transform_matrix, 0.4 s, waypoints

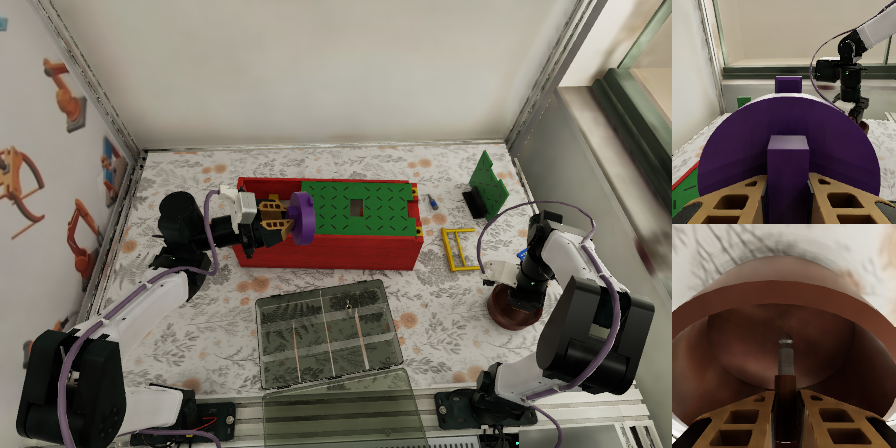R 208 -426 54, -10 -15 -98, 88 -48 -2, 10. L 305 81 274, 19 -98 2, -98 -19 -5, 18. Camera -102 16 879, 54 -3 -84, -5 -100 1
right matrix: 0.466 0.879 -0.099 0.208 0.867 -0.476 -0.148 -0.426 -0.177 -0.017 -0.984 0.054; gripper: 0.010
left matrix: -0.049 -0.980 0.192 0.305 0.008 -0.193 -0.981 0.081 0.999 -0.046 0.017 0.274; gripper: 0.018

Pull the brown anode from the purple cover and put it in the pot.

right matrix: 0.465 0.880 -0.094 0.208 0.868 -0.474 -0.150 -0.426 -0.176 -0.012 -0.984 0.055; gripper: 0.024
left matrix: -0.048 -0.980 0.192 0.305 0.007 -0.193 -0.981 0.081 0.999 -0.046 0.017 0.274; gripper: 0.000
